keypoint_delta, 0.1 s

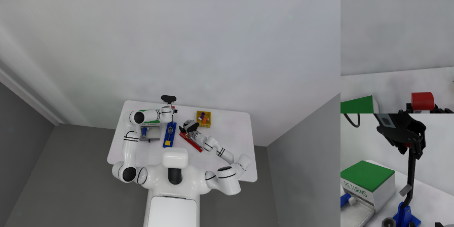R 95 1217 603, -43 59 68, 84 0 53, 35. L 15 1133 694, 11 82 56, 98 -1 -18, 32. Camera 1379, 0 86 51, 100 0 0

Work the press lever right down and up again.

R500500500496500498504500503 L502502507496498500506499499
